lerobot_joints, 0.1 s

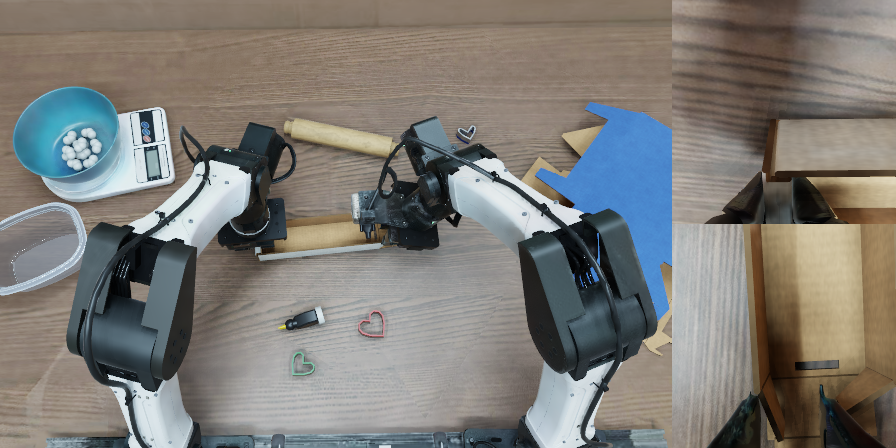R joints 21 114 72 -41 -23 -71, 336 -60 36, -4 40 -91, 100 5 -2, 26. L joints -16 114 73 -51 0 -22, 332 153 25, -2 2 -100, 9 -100 -2, 8. Camera 26 22 900, 36 0 -93, -2 -100 -1
{"right_j1.pos": 21.5, "right_j2.pos": 114.2, "right_j3.pos": 72.3, "right_j4.pos": -40.7, "right_j5.pos": -22.8, "right_j6.pos": -70.8, "right_grip.pos": 28, "left_j1.pos": -16.3, "left_j2.pos": 114.0, "left_j3.pos": 73.3, "left_j4.pos": -51.0, "left_j5.pos": -0.5, "left_j6.pos": -21.6, "left_grip.pos": 9}

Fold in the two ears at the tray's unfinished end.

{"right_j1.pos": 21.2, "right_j2.pos": 114.2, "right_j3.pos": 72.5, "right_j4.pos": -40.8, "right_j5.pos": -22.7, "right_j6.pos": -71.1, "right_grip.pos": 28, "left_j1.pos": -16.2, "left_j2.pos": 114.0, "left_j3.pos": 73.3, "left_j4.pos": -51.1, "left_j5.pos": 0.4, "left_j6.pos": -20.1, "left_grip.pos": 0}
